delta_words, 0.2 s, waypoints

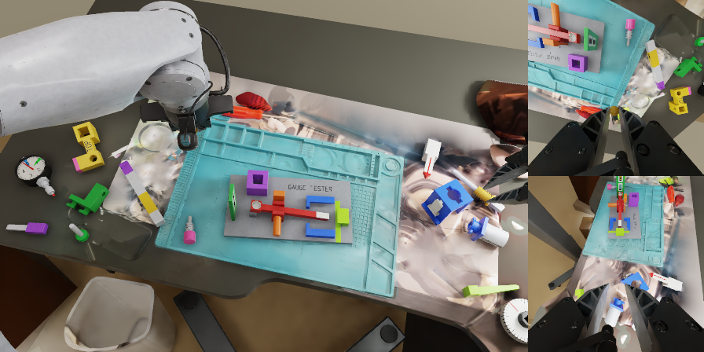R 378 620 305, -50 86 2, 5 1 100, 23. L -123 601 427, -3 97 26, -99 0 -13, 12. Camera 790, 0 88 48, 100 0 0

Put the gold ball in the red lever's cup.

R right 0 tipaway 0 open 1 L right 31 up 1 near 24 ccw 2 close 12
